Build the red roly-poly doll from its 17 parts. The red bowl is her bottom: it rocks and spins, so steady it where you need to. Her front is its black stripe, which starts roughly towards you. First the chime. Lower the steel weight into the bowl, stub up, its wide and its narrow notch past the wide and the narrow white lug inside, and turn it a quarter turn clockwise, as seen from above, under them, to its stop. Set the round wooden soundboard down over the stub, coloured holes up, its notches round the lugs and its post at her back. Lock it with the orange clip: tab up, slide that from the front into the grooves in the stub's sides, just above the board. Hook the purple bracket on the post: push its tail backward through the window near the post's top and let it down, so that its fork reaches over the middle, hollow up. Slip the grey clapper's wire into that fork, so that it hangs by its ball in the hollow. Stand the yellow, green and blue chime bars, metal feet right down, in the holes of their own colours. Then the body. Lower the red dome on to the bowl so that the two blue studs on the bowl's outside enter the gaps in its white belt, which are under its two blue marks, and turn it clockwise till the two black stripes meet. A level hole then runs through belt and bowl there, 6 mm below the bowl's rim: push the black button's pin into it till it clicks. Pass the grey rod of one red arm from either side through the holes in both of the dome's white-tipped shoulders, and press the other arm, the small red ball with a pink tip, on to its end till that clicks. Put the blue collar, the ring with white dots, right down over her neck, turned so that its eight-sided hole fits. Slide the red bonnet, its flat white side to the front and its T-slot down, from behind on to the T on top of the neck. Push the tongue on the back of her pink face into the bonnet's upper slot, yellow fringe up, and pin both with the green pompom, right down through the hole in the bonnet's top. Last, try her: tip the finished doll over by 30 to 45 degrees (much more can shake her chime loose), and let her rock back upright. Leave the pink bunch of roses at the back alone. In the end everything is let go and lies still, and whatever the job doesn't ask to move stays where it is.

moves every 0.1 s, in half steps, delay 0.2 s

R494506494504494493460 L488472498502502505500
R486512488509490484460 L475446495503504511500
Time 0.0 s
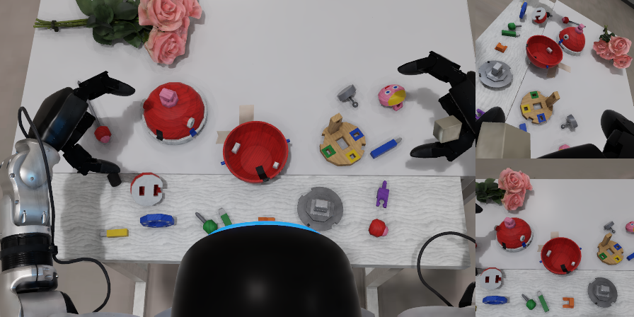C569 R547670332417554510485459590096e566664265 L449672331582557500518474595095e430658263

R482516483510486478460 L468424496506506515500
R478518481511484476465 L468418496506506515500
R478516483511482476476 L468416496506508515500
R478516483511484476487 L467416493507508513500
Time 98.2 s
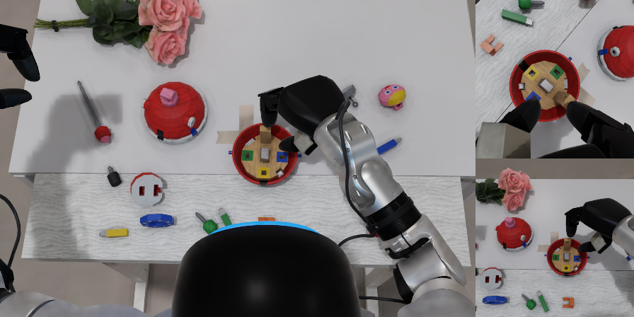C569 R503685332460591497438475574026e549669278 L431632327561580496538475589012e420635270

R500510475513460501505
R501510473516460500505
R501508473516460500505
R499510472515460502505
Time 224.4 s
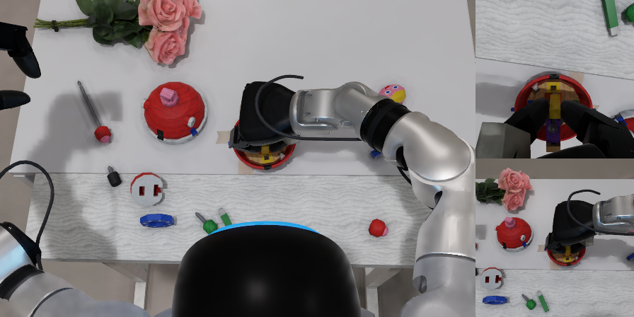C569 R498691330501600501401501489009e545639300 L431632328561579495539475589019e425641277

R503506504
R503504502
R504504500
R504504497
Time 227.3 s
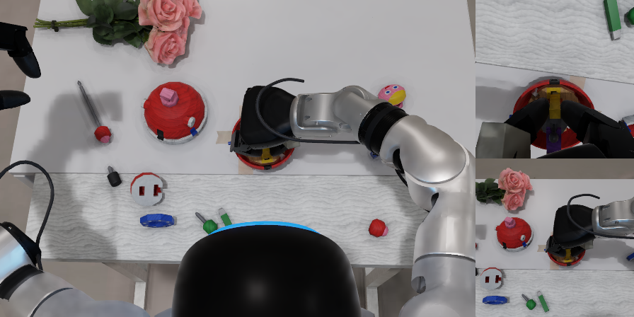C569 R498693329501600499401501489009e544640300 L431632328561579495539475589019e425641277

R503514499
R500500500500500500494
hold
hold
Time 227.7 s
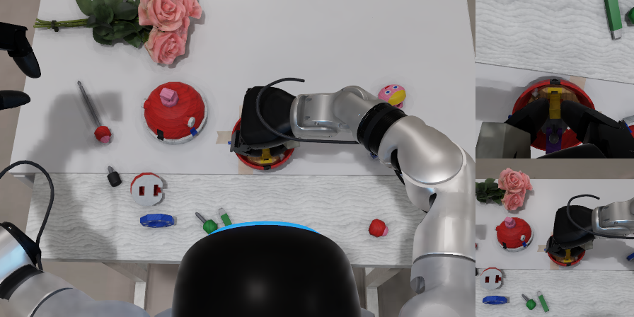C569 R498694329500600499401500489009e544641300 L431632328561579495539475589019e425641277

hold
hold
R503500499
R503498499499498497494
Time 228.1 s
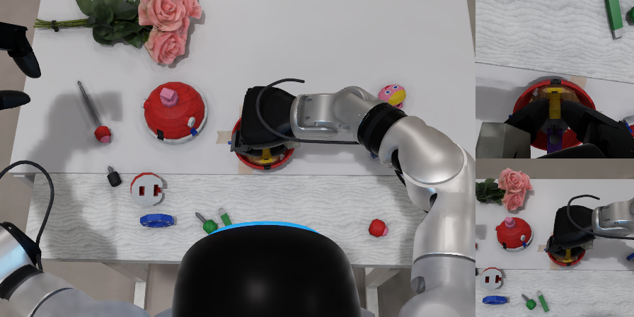C569 R499694329501600499401501490009e544641300 L431632328561579495539475589019e425641277

R503502499
R501506498
R501510498
R501512498
R503514499
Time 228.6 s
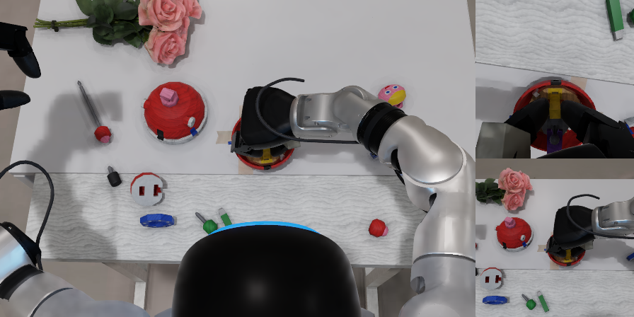C569 R499694329501600499401501489009e544641300 L431632328561579495539475589019e425641277

R504514497
R504514497
R504514497
R502512497
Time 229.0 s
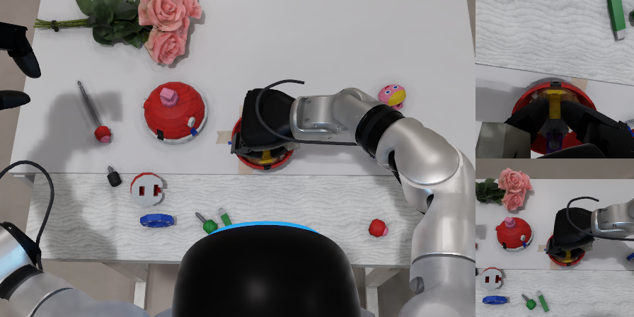C569 R499696329501600499401501489009e543642300 L431632328561579495539475589019e425641277

R502508497
R501506498
R502506497
R504506497
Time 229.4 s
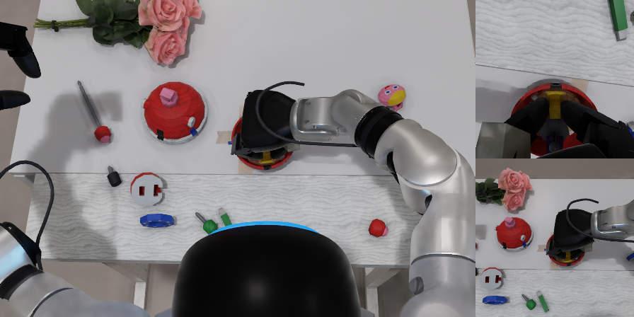C569 R499696329501600499401501489009e543642300 L431632328561579495539475589019e425641277

R504506497
R504506497
R502504497
R500500500500500500494
